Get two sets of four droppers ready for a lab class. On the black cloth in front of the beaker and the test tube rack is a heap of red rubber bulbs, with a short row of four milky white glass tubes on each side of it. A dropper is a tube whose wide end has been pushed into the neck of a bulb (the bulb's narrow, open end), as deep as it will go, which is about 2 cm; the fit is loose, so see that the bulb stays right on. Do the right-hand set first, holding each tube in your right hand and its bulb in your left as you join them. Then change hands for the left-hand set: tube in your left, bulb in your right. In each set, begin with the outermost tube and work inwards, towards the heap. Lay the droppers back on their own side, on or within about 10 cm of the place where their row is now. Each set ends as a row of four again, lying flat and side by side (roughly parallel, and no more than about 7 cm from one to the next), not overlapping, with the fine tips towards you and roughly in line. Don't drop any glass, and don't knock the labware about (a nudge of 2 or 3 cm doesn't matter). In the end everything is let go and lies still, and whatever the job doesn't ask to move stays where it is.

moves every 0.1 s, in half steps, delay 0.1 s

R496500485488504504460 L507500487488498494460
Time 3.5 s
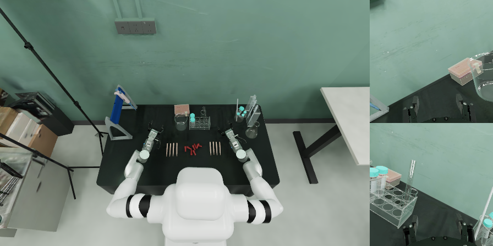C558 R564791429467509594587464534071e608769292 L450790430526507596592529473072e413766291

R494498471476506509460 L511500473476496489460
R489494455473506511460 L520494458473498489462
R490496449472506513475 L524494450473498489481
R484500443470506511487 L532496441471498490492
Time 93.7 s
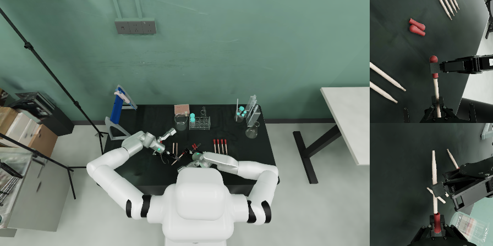C558 R495807384448568551451427547011e605749327 L487808370567571481554435446005e398724327

R498502494
R497502497
R497504497
R499504496
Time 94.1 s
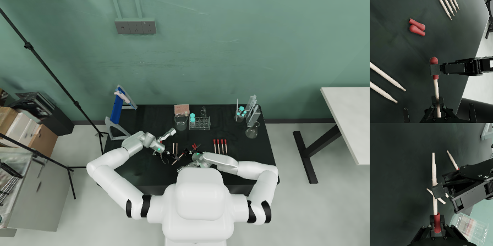C558 R495807383448568551451427547011e604749327 L487808370567572481554435446005e398724327

R496504493
R495504491
R491504489
R489504486
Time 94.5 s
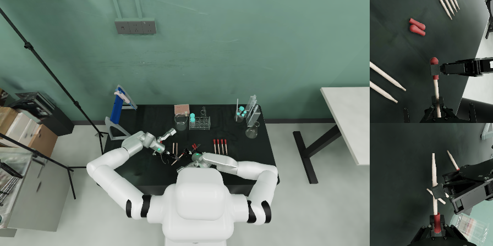C558 R495808383448568552451427548011e604749327 L487808370567572481554435446005e398724327

R489502486
R490502488
R491502486
R491502486
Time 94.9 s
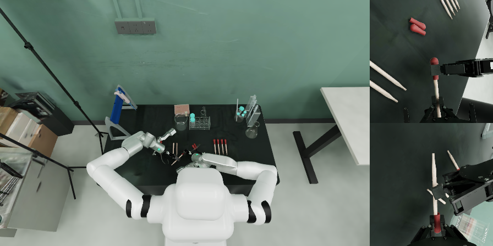C558 R494808383449568552451427548011e604750327 L487808370567572481554435446005e398724327

R491502486
R490502488
R491502489
R491502489
R493502488
R493502488
R491502489
R491502489
R491502489
R492502491
R494502489
R494502489
R492502491
R492502491
R494502489
R494502489
R492502491
R500502497
R506504501
R507504502
R509504505
R513504510
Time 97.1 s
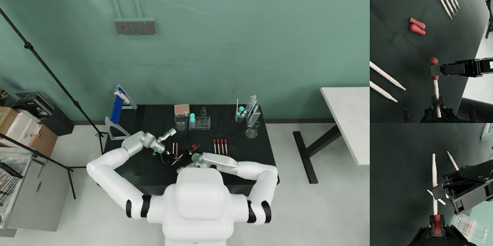C558 R494808383448568551451427547011e604749327 L487808370567572481554435446005e398724327

R517504512
R514504511
R512502511 L497502497
R509502508 L497502497
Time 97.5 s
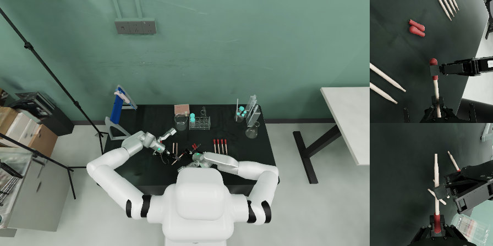C558 R495808383447568550451427547011e605749326 L487808371568571482554435446005e398724327

R507502505 L497502497
R507502505
R507502505
R507502505
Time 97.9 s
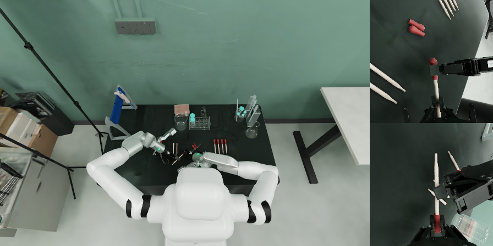C558 R495808383447568551451427547011e605749326 L487808370568571481554435446005e398724327

R507502505
R505502506
R504502505
R504502505
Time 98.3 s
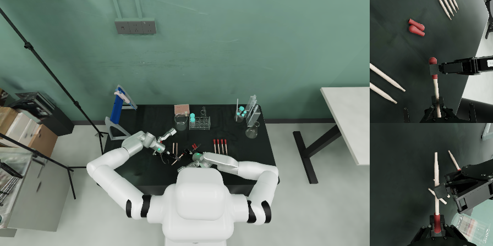C558 R495808383448568551451427548011e605749326 L487808370567571481554435446005e398724327

hold
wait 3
R503498503502502499490
R504498505505504496490
R499498498
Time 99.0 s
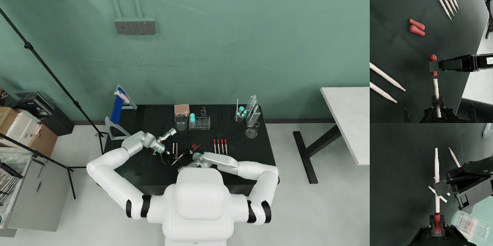C558 R497808384449568553451427548011e605749326 L487808370567571481554435446005e398724327

R491498492
R492498494
R492498494
R493498495
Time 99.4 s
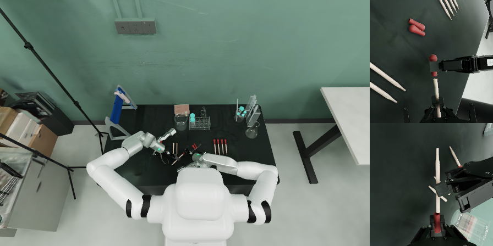C558 R496808384450568554451427547011e604749327 L487808370567571481554435446005e398724327

R493498495
R495500494
R495500494
R493500495
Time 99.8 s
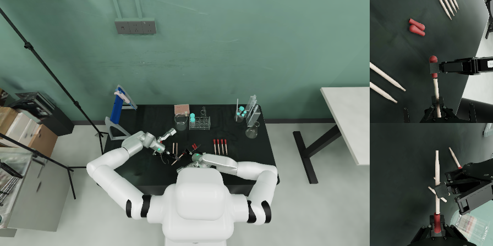C558 R496808383450568554451427547011e604749327 L487808370567571481554435446005e398724327

R493498495
R492500494
R491500492
R488500489
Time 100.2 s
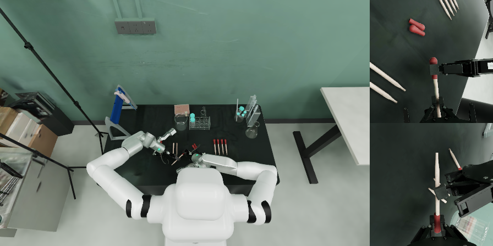C558 R495808383450568554451427547011e603750327 L487808370567572481554435446005e398724327

R487500487
R488498489
R490498488
R491498489
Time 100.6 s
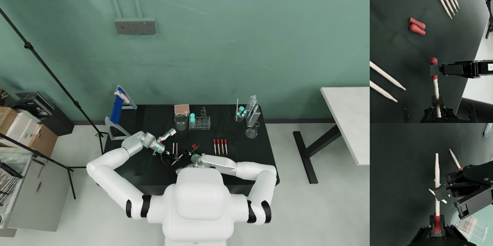C558 R495809382451568554451427547011e603750327 L487808370567572481554435446005e398724327

R490498490
R490498490
R490498490
R492498491
hold
R503502503
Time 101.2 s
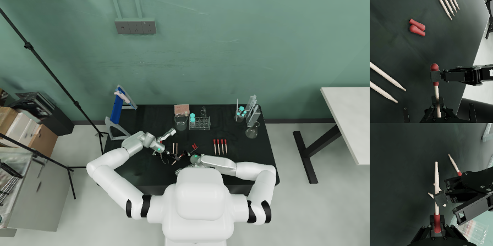C558 R493808381450568553451427547011e602750327 L487808370567572482554435446005e398724327

R503502503
R503502503
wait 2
R495500494
R487500487
R483500483
R481500480
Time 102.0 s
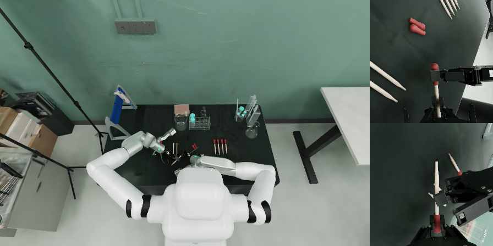C558 R493808380451568554451427547011e602751327 L487808370567572481554435446005e398724327

R487500484
R490500488
R492500491498498501508
R494500492
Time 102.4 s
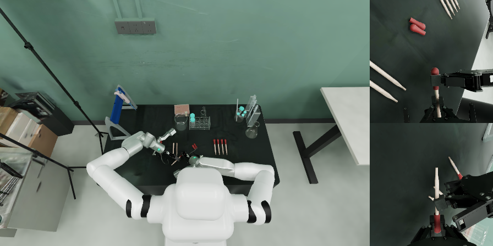C558 R491808379451568554451427547011e601751328 L487808370567572481554435446005e398724327

R495500494
R495498494
R495500494
R496500495498498501517
R496500495500498500517
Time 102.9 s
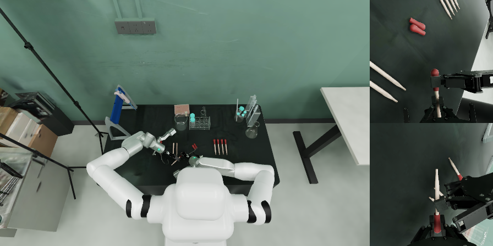C558 R491808378450568553451427547014e601751328 L487808370567572481554435446005e398724327

R500498500500500500512
R502498506
R502498506
R502498506
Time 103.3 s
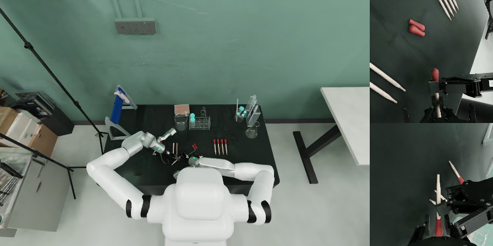C558 R490809378449568553451427547028e601751328 L487808370568571482554435446005e398724327

R503498503
R509490495
R514482486
R525468493501492489500 L490502503509486505495
R534460501499484477500 L479502506519474508495
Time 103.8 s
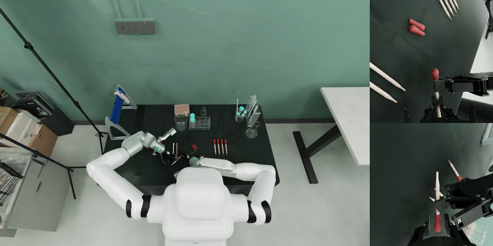C558 R492806376450570552449428547028e602749328 L487808371567572484555437446005e397724326

R534464526503480472500 L466500509521468506495
R530480540504478473500 L463502518520468509495
R527494545504478473494 L457504527520468512495
R521498542504476473494 L458504531519468513495
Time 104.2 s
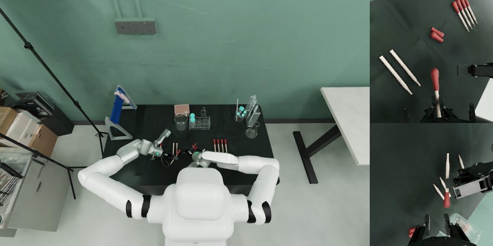C558 R499802380457578545430439538027e604740333 L481809375563577510571449451005e391723316

R515500537504474476500 L455506537517470515495
R513500535505474478500 L458508540515470516495
R512502531504474479500 L457510543512470521495
R511504530502472480500 L459512541509470524495
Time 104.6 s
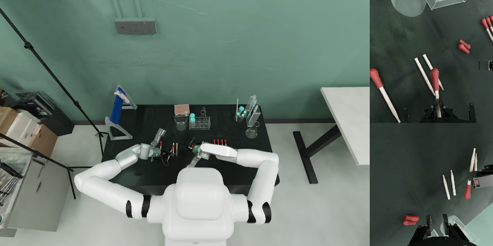C558 R502803386462584539415452522022e601733338 L472810383548582532586464463005e389723312

R510504528499472480500 L467514542506472523495
R510504525499472480500 L472520538502474524495
R506502523500472482500 L475524536497474525495
R508504522499472483500 L478526533493474526495
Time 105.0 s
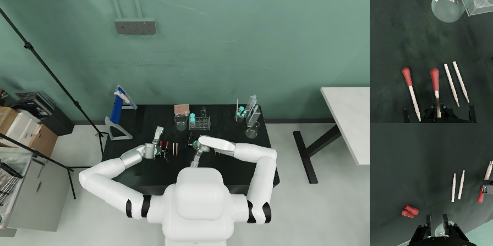C558 R504804391467589531407464503022e597728341 L464814391524588542597483481005e392725317

R508504522496470483500 L488528523490474526495
R506504523495470481500 L494526518489474524495
R503504523495472481500 L502518512494486512495
R505504522496472483500 L504512507
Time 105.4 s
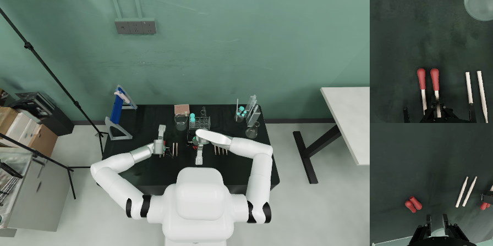C558 R506805395473594521404477483022e591724345 L461820395501593538600499499005e400730326

R506504523495472481500 L497508503
R506506523494474479500 L499504498
R505506525494474479500 L500500500500498500514
R506508526494472479500 L497500500500498500511
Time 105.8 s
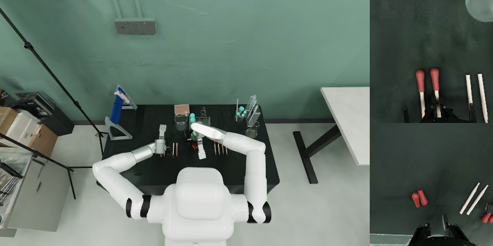C558 R508806399483598512407488465022e580721348 L461820396500592538600500500006e401730327

R507512531494474479500 L500492497500500500509
R507516531495474478500 L501484494
R501512517497486487500 L505468491
R496508501 L507454489
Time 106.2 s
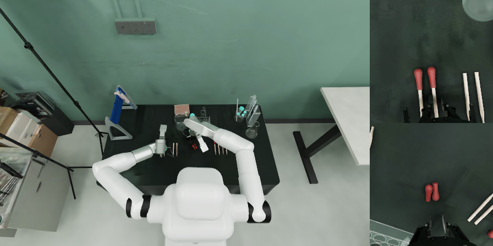C558 R510808404496600507414500449022e567721349 L462819394500593538600500500015e401730327

R500504497e496484501 L525452490499500498500
R500502497e497480503 L532460492
R503498503 L527474496
L530484499499502498500
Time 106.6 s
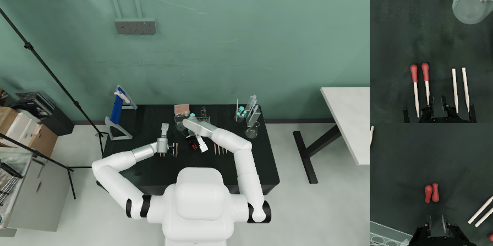C558 R510809404496600506414500448022e565719349 L467811392500593537600500500015e401728328

L528490500
L530490502
L523492499498500501500
Re496480501 L514496501
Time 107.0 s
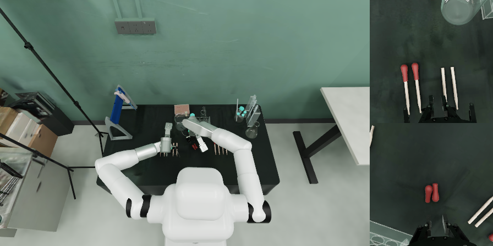C558 R510809404497600506415500448022e564719349 L472809391501593536600500499015e404729331

Re496478501 L511498504
R505496506 L510502502
L514504501499502498500e509488514
L513504500e510486515
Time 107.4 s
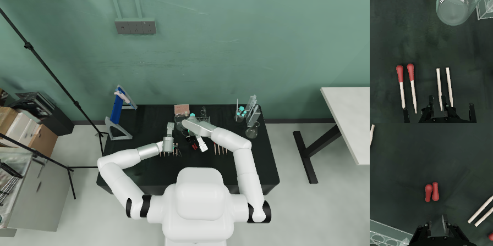C558 R510809405497600506415500448022e564717350 L475809391501594535600500498015e406729333

L510502502
L506502501
hold
hold
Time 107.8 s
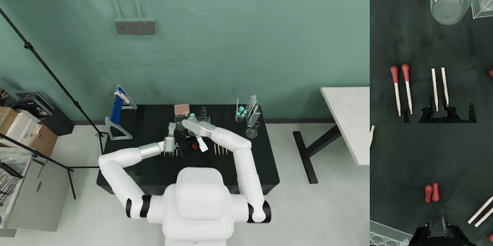C558 R510809404497600506415500448022e563717350 L477810391502594535600499497015e407728334

hold
hold
R500514500 L498514507498500501500
R498528501 L499528511
R499540498500500503500 L501524507498500501500
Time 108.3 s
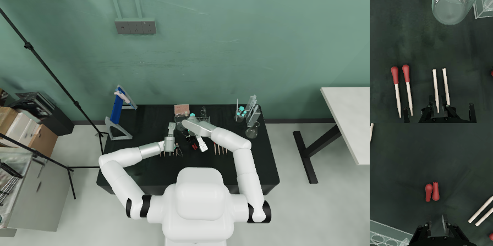C558 R510810405496600506415500448022e563717350 L477811392501594535600500498015e407728335

R497542497 L500512500
R502540496 L501518504498500501500
R502538499 L502532509
R499530498 L502536509
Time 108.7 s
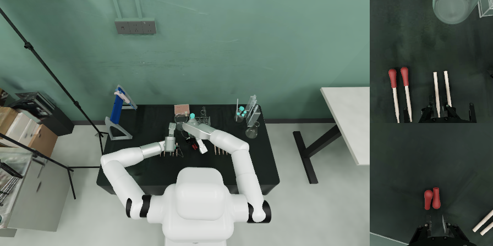C558 R509817405495600506415499448022e561722349 L477815394500594534600500498015e409729336

R500524497 L502532509
R502512493 L501524507e512500508
R507506489e507490502 L501518504e509498508
R512504483e519484505 L499508506
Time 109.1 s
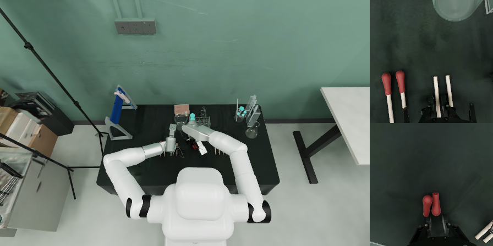C558 R509821404495600506414499448022e561724349 L477821395500594533600500498015e411731337

R519500482 L501504504
R521502478 L498506501500502503485
R521502478 L499508498500502503485
R515502483 L499506498500500500492
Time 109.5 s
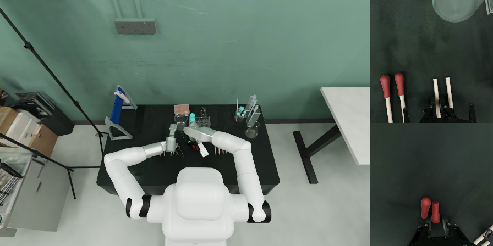C558 R511821401495600507415499448022e565721349 L477822396500594534600501498007e412731337

R510502487 L499504498500500500495
R506504492499500498478 L499498498500500500495
R505504496499500498478 L499490496500500500495
R503504497500500500487 L501470489499508493495
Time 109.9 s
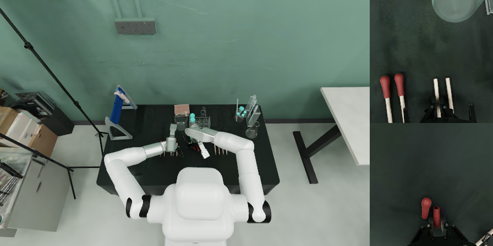C558 R513821399495600506414499448014e568720349 L477822396500594534600501497005e411730337

R502504496500498500487 L500454487499516483495
R503498497500498500487 L497452484499520480495
R503490497 L498460478500520482495
R499470496495514507490 L501470473498518481495
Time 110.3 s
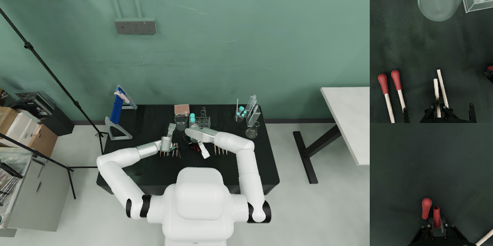C558 R513821399495600506415499448013e569720349 L479814392514594531598490485005e405727333

R495452494490528513490 L500476472496518483495
R492450496491532518490 L500480474496518483495
R489460493493532516490 L501484473496520483495
R490472488494532518490 L500488474495520481495
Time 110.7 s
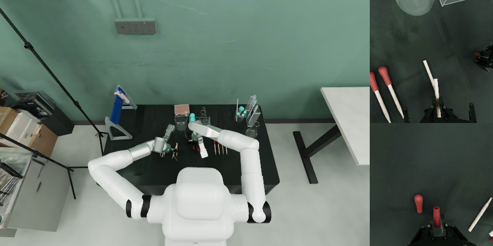C558 R511813397486599502407488465013e574717349 L481810385531592525593476472005e398724327

R489478486494532518490 L501490476495518481495
R490484485494532518490 L496492480495518484495
R487488487495532519490 L498496478492518484495
R490494488496532521490 L498498481490518485495
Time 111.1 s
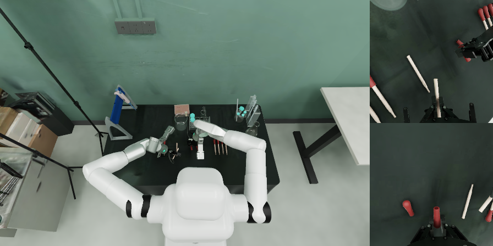C558 R507809394474596502404474488013e582716348 L483808380547587515583462459005e395722322

R494498487496532521490 L496500480490518485495
R494498487499530521490 L498500481490518485495
R494498489499532521490 L498500481490518485495
R493500488499532521490 L502500480490518485495
